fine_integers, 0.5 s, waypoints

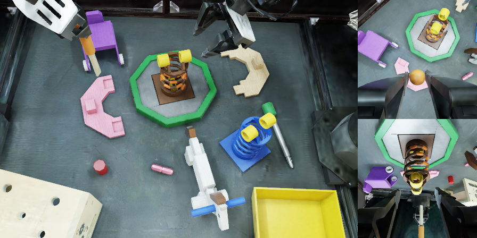R 178 -81 178, -16 62 -77, -97 -26 0, 54. L 106 142 293, 33 -37 -87, -71 -70 3, 19. Camera -261 -11 699, 44 -4 -90, 1 -100 5
17811,-8115,17782,-20768,15974,7465,5423,10553,14208,29347,26210,-10838,6762,1904

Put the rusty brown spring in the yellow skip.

17748,-7936,17868,-20691,16079,7437,5366,10136,15597,27528,26255,-11050,6843,0
